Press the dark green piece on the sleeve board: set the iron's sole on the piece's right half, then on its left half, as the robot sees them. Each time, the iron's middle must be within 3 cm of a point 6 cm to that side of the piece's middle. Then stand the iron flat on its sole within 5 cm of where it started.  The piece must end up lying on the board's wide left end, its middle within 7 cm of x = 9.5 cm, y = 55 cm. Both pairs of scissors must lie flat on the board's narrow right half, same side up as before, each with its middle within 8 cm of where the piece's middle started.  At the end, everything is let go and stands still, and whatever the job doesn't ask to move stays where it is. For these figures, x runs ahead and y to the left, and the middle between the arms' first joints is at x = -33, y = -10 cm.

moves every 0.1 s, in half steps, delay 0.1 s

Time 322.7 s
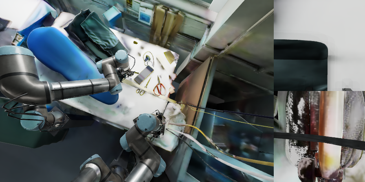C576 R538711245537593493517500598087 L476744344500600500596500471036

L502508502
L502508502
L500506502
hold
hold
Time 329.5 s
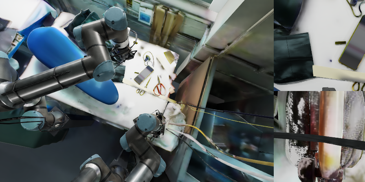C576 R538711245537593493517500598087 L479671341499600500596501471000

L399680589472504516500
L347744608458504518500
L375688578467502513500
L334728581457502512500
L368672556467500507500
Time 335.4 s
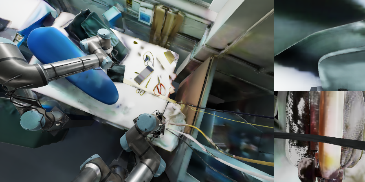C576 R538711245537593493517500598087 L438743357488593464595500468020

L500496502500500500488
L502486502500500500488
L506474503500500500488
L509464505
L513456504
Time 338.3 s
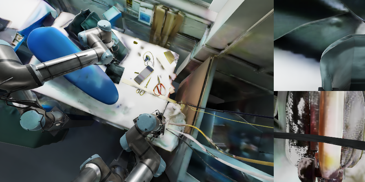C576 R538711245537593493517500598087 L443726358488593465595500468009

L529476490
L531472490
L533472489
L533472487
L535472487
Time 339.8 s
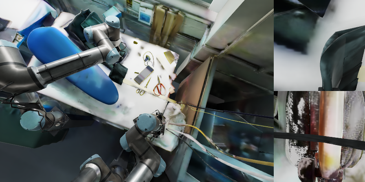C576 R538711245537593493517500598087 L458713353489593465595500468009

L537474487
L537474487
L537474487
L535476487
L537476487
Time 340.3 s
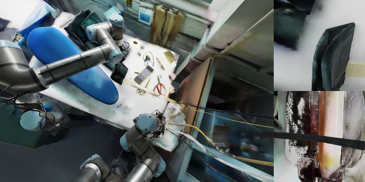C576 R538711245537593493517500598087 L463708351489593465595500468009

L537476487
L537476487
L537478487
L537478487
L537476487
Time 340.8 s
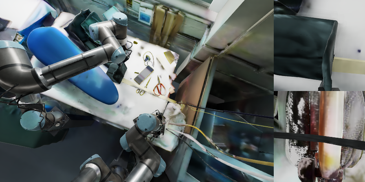C576 R538711245537593493517500598087 L469704349489593465595500468009

L535478487
L525484491
L517492494
L510498497
L506502499
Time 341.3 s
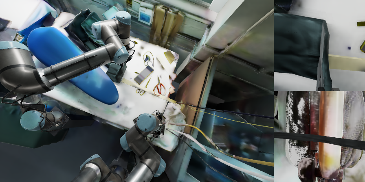C576 R538711245537593493517500598087 L473701347489593465595500468009

L502502500
hold
hold
hold
hold
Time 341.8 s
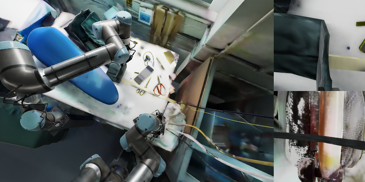C576 R538711245537593493517500598087 L474701347488593465595500468009

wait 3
L500488500
L500476498
L498464498
L498458498
L498452498
L498448498
L498448498
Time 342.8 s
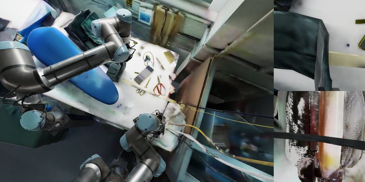C576 R538711245537593493517500598087 L473697347488593465595500468009

L498446498
L496446499
L498454500
L498454500
L498454500
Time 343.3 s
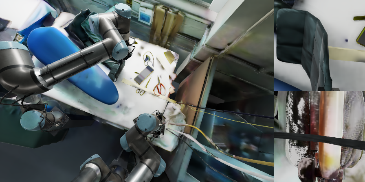C576 R538711245537593493517500598087 L473690347488593465595500468009

L496450499
L496448499
L496446499
L496454501
L496454501
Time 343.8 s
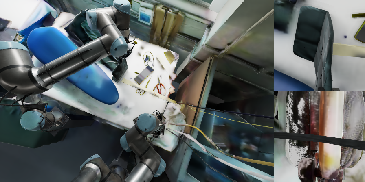C576 R538711245537593493517500598087 L473683347488593465595500468009

L496454501
L496450499
L494448499
L494448499
L494456501
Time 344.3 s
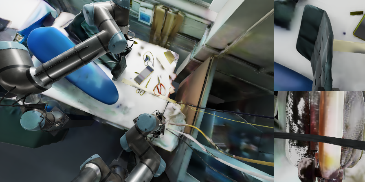C576 R538711245537593493517500598087 L472677346488593465595500468009

L494456501500494500491
L492456499500488500491
L492452499500484500491
L492462499500486500491
L492458499500480500491
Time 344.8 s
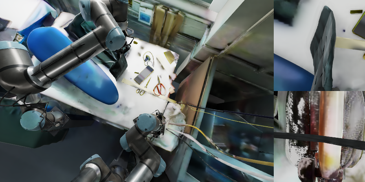C576 R538711245537593493517500598087 L472671346489593464596500472009

L490458499500474500491
L492462499500476500491
L490460499500472498491
L488456500500470498491
L490462499500474498491
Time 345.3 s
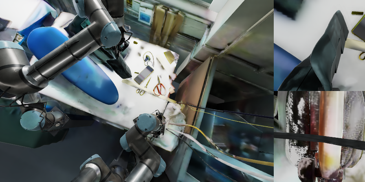C576 R538711245537593493517500598087 L471665346493593463599501483009

L488460498500470500491
L486458498500468500491
L488464498502472500491
L488462498502470500491
L486460498502468500491
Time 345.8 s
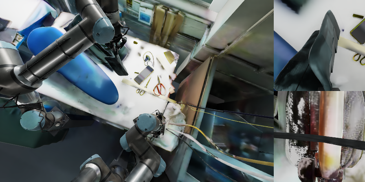C576 R538711245537593493517500598087 L469660346499593462600500499009

L488464500500472500491
L488460500500470500491
L488458500500468498491
L488464500500472498491
L488462498500470498491
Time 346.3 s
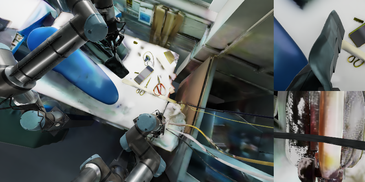C576 R538711245537593493517500598087 L467655345505593463599501514009

L486460498500468500491
L488464498500472500491
L488460498500470500491
L486458498500468500491
L488464500502472500491
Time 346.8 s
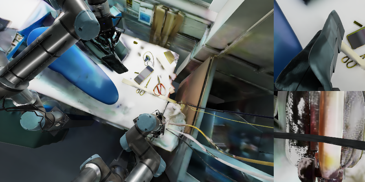C576 R538711245537593493517500598087 L466649345511593464596501529009

L488462500502470500491
L486460500502468500491
L488464500500474500491
L488462498500470498491
L486458498500468498491
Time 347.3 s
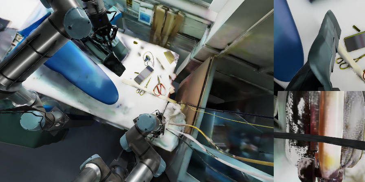C576 R538711245537593493517500598087 L464644345516593466590501544009

L488464498500472498491
L488464500500474500491
L488466500500474500491
L492474499500480500491
L494482499500486500491
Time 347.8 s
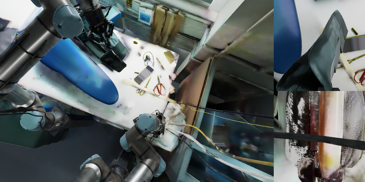C576 R538711245537593493517500598087 L463639344521593469583501556009

L494488501500492500491
L496492501
L496494501
L496496501
L498496500
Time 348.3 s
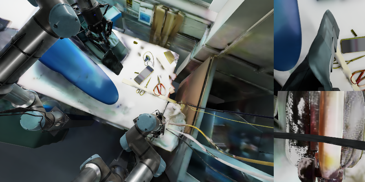C576 R538711245537593493517500598087 L462637344522593470580501560009

hold
hold
hold
hold
hold
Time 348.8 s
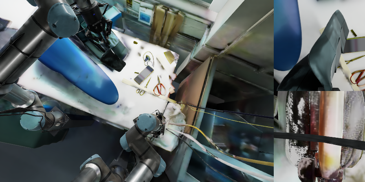C576 R538711245537593493517500598087 L462637344522593470580501560009

hold
hold
hold
hold
hold
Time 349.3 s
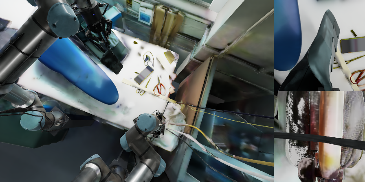C576 R538711245537593493517500598087 L462637344522593470580501560009

hold
hold
hold
hold
hold
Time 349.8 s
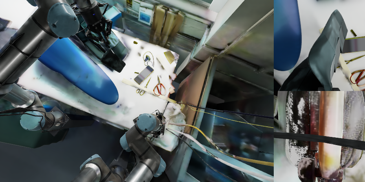C576 R538711245537593493517500598087 L462637344522593470580500560009

hold
hold
hold
hold
hold
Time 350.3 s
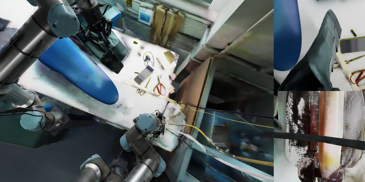C576 R538711245537593493517500598087 L462637345522593470580501560009

hold
hold
hold
hold
hold
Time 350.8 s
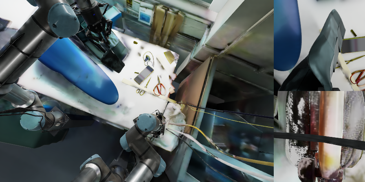C576 R538711245537593493517500598087 L462637345522593470580501560009

hold
hold
hold
hold
hold
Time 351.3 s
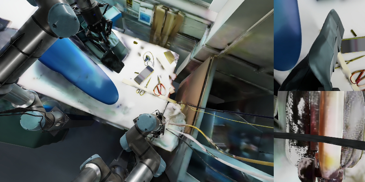C576 R538711245537593493517500598087 L462637345522593470580501560009

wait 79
L493498505502496500491
L472494520502486502491
L439488543503470504491
L400480566503450506491
L357474588505430505491
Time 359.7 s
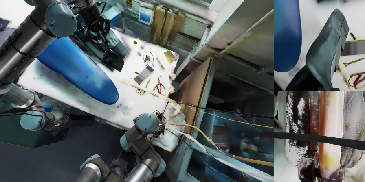C576 R538711245537593493517500598087 L459636347523593472577501564009

L316468604505410507491
L279466611505394507491
L320474585505414505491
L297474580503404504491
L278474573503396504491
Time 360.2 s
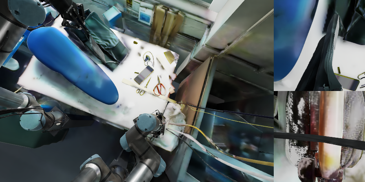C576 R538711245537593493517500598087 L433632361529595486542501591009

L243474570502380502491
L291478551502404502491
L277480539504396499491
L271482525504392497491
L258486515503384495491
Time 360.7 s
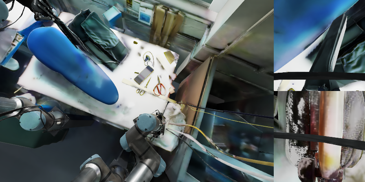C576 R538711245537593493517500598087 L400628370531595504490500599009

L252488502503382494491
L266490490505388491491
L294494482505400491491
L332496479505418491491
L376498481503438494491
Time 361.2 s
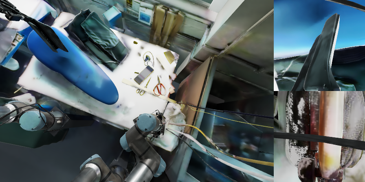C576 R538711245537593493517500598087 L365626371526594523437499578009

L421500487501460496491
L455500492502476498491
L475500495500488498491
L488502498
L494502499
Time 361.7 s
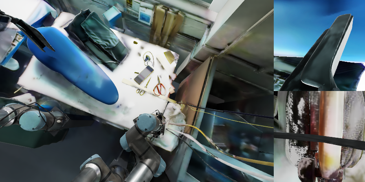C576 R538711245537593493517500598087 L353626369523593529422500563009

hold
hold
hold
hold
hold
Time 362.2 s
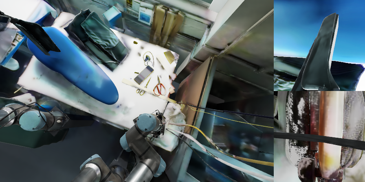C576 R538711245537593493517500598087 L353626369523593529421500562009

hold
hold
hold
hold
hold
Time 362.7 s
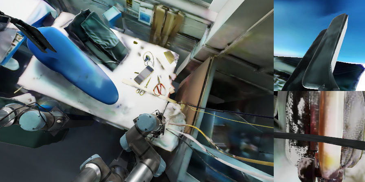C576 R538711245537593493517500598087 L353626369523593529421500562009

hold
hold
hold
hold
hold
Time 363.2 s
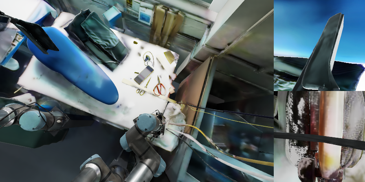C576 R538711245537593493517500598087 L353626369523593529421500562009

hold
hold
hold
hold
hold
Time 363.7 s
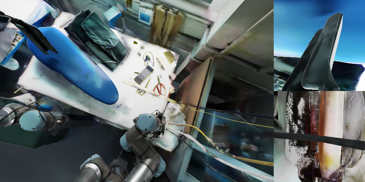C576 R538711245537593493517500598087 L353626369523593529421500562009

hold
hold
hold
hold
hold
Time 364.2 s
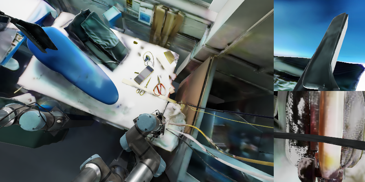C576 R538711245537593493517500598087 L353626369523593529421500562009

hold
hold
hold
hold
hold
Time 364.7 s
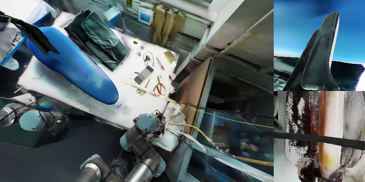C576 R538711245537593493517500598087 L353626369523593529421500562009

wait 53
L493502509
L486506518
L480508527
L476510532
L474510534
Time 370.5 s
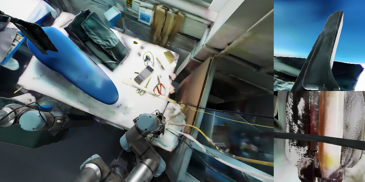C576 R538711245537593493517500598087 L351627370523593529421500562009

L473512536
L473512536
L471514538
L471512538
L471514538
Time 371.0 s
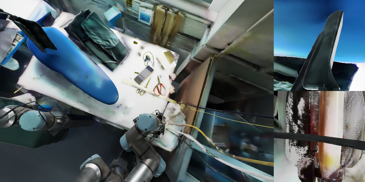C576 R538711245537593493517500598087 L347629376523593529421500562009

L471512538
L471514538
L471514538
L471514536
L471512536
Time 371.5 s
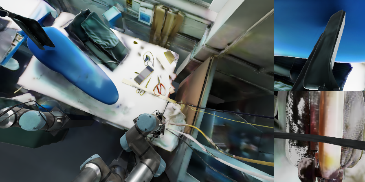C576 R538711245537593493517500598087 L343631381523593529421500562009

L471512538
L471512538
L471514538
L471514538
L473518524
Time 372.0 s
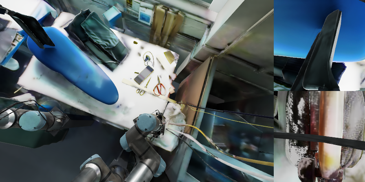C576 R538711245537593493517500598087 L339633387523593529421500562009

L475522509
L484520490
L492520475
L501516464
L503510465
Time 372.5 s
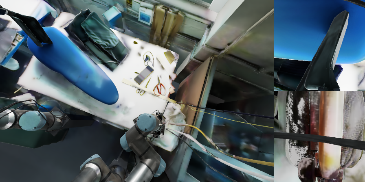C576 R538711245537593493517500598087 L336636388523593529421500562009

L507508463
L509508460
L510508458
L509508464
L511508462
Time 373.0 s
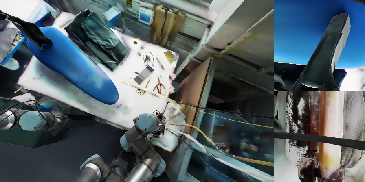C576 R538711245537593493517500598087 L336637382523593529421500562009

L511508460
L510508458
L509508462
L509508462
L511508460
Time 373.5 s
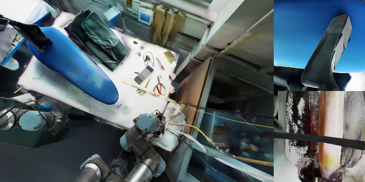C576 R538711245537593493517500598087 L338638376523593529421500562009

L512508458
L509508464
L511508462
L511508460
L510508458
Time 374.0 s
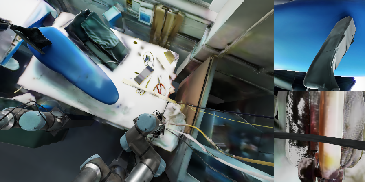C576 R538711245537593493517500598087 L339639370523593529421500562009

L509506462
L509508462
L511508460
L510510456
L509508462
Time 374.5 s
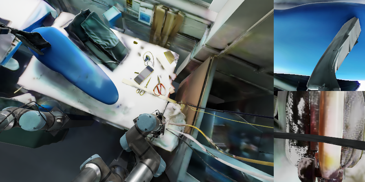C576 R538711245537593493517500598087 L341640364523593529421500562009

L511508462
L513508462
L517510459
L515508464
L520508467
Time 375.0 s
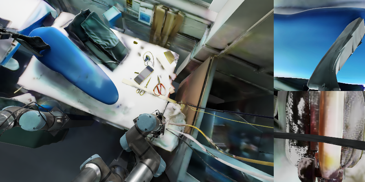C576 R538711245537593493517500598087 L343641359523593529421500562009

L524508468
L530508468
L527506474
L529506474
L529506476
